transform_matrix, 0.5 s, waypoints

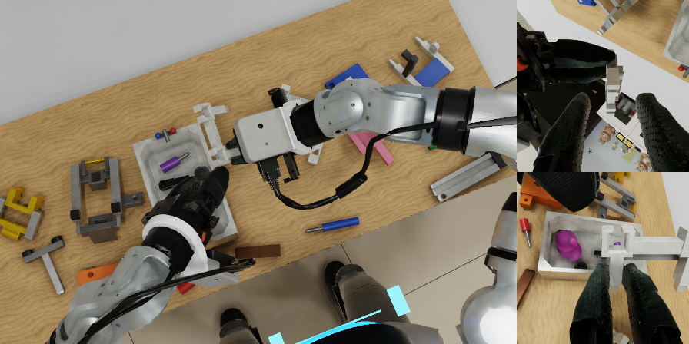R 309 14 189, 19 75 -63, 97 -6 22, 9. L 279 64 228, 60 -60 -53, 22 76 -62, 35. Camera 85 78 951, 24 -10 -97, -38 -92 0
right matrix: -0.133 0.973 0.190 0.309 0.660 -0.057 0.749 0.014 0.739 0.225 -0.635 0.189; gripper: 0.009
left matrix: -0.770 0.216 0.601 0.279 -0.258 0.756 -0.602 0.064 -0.584 -0.619 -0.526 0.228; gripper: 0.035

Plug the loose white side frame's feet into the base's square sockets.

right matrix: -0.132 0.973 0.191 0.309 0.660 -0.057 0.749 0.014 0.739 0.225 -0.635 0.189; gripper: 0.000
left matrix: -0.773 0.197 0.604 0.303 -0.276 0.752 -0.598 0.042 -0.572 -0.629 -0.527 0.207; gripper: 0.034
